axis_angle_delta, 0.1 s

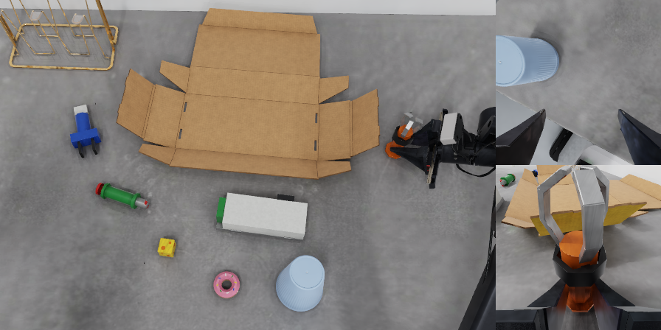R 473 -311 27, 30 87 -39, 95 -33 -1, 22. L 193 424 149, 14 10 -99, 50 -87 -1, 78. Camera 1 -3 853, 45 -1 -89, 1 -100 1

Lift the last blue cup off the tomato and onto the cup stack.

right position: -1.0 -2.1 2.5; rotation: -0.86 -0.30 0.41 3.7; gripper: 0.0
left position: -0.3 -3.9 0.1; rotation: -0.03 0.08 -1.00 7.0; gripper: 7.9
